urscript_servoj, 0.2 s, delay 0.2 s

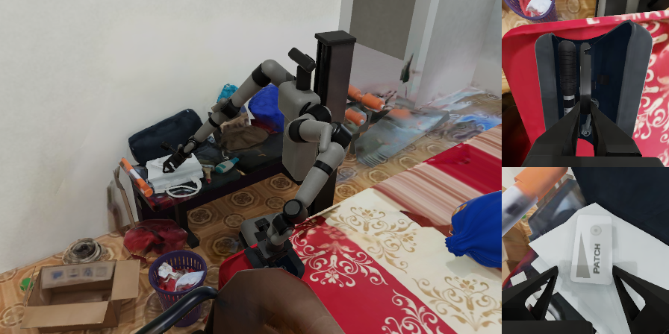R joints -39 18 -62 -14 104 -2 13, 497 -450 78, 49 -44 -75, -68 -73 -2, 89. L joints 13 119 -6 -94 31 -24 -66, 314 508 271, -11 -24 -96, -99 -9 14, 16. Camera 763 1490 1386, -29 -77 -56, -94 35 0
servoj([-0.6797, 0.3181, -1.0745, -0.2378, 1.8185, -0.0287, 0.2281]) # right
rq_move(3) # right
servoj([0.2230, 2.0719, -0.1133, -1.6380, 0.5449, -0.4256, -1.1473]) # left
rq_move(209) # left

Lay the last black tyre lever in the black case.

servoj([-0.6097, 0.3679, -0.7640, -0.3448, 1.5079, 0.0025, 0.2815]) # right
rq_move(117) # right
servoj([0.2626, 2.0457, -0.0815, -1.6286, 0.5264, -0.4100, -1.1370]) # left
rq_move(175) # left
